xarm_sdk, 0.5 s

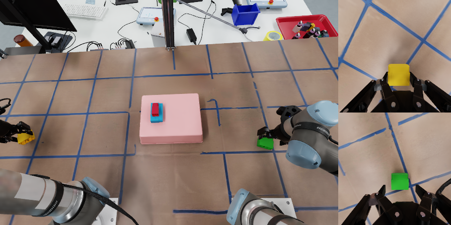R 354 -452 56, 0 0 -100, -33 -94 0, 87. L 402 751 57, 0 0 -100, 53 -84 0, 62. Camera 173 -25 802, 41 5 -91, -1 -100 -5
right.set_servo_cartesian([353.8, -451.9, 56.5, 179.8, -0.1, -19.6])
right.set_gripper_position(843)
left.set_servo_cartesian([402.4, 751.3, 57.4, 179.9, 0.0, 32.3])
left.set_gripper_position(606)

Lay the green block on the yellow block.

right.set_servo_cartesian([353.7, -451.8, 56.4, 179.8, 0.0, -19.5])
right.set_gripper_position(850)
left.set_servo_cartesian([535.6, 600.4, 92.3, 179.8, 0.0, 24.4])
left.set_gripper_position(218)
